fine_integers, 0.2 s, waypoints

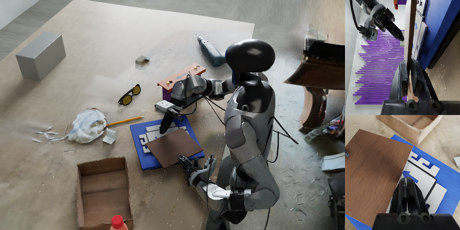R 283 51 106, 18 68 -71, 97 -26 -1, 0. L 178 138 95, 81 -59 -1, -1 0 -100, 5. Camera -112 938 1047, 28 -70 -66, -93 -38 0
28340,5058,10621,-20156,-15355,-8216,0,17752,13760,9479,-8503,16643,-16594,497

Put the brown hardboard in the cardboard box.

28356,5044,10618,-20160,-15357,-8225,0,18054,18438,11183,-10800,16466,-14463,0
